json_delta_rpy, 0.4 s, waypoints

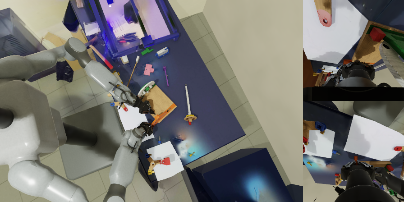R 532 -147 40, 46 19 -86, -38 93 0, 10. L 572 -82 30, 51 -50 -70, 78 62 12, 0. Camera 461 -308 1344, 9 23 -97, 93 -36 0

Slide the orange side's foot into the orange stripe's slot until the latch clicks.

{"right": {"position": {"x": 12.2, "y": 5.6, "z": 0.9}, "rotation": {"roll": 0.2, "pitch": -0.3, "yaw": 0.1}, "grip": 0.00}, "left": {"position": {"x": -3.6, "y": 0.3, "z": -5.9}, "rotation": {"roll": -0.1, "pitch": 0.4, "yaw": -0.3}}}
